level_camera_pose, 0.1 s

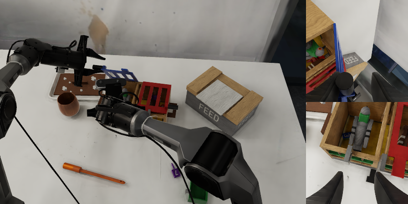R -108 653 503, -5 79 61, 100 0 8, 36. L -182 611 669, 72 58 39, 14 -67 73, 36. Camera 821, 0 77 64, 100 0 0
R473663376495579561600500508036 L455653417572558539514433573036

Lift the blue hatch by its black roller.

R473664372495579561600500508038 L453656414570557542513432572035
